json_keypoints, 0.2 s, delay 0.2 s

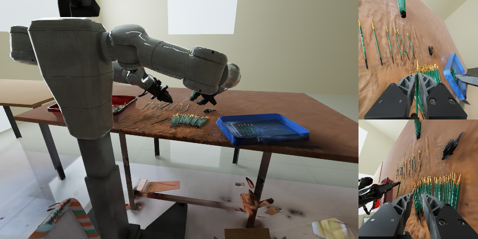R 300 -413 117, 50 56 -66, -10 -72 -69, 21. L 373 -259 87, 32 -68 -65, -34 -73 59, 4. Camera -618 -468 416, 90 14 -40, 16 -99 0
{"right": {"points": [239.5, -479.8, 195.7, 301.9, -398.0, 130.7, 297.7, -427.1, 102.7]}, "left": {"points": [334.2, -176.4, 165.5, 368.5, -267.2, 94.0, 376.7, -250.0, 80.0]}}

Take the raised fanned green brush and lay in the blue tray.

{"right": {"points": [268.2, -427.9, 185.9, 336.5, -335.9, 144.5, 331.5, -357.4, 109.3]}, "left": {"points": [364.3, -209.3, 163.8, 401.8, -316.7, 124.4, 404.5, -307.4, 106.9]}}
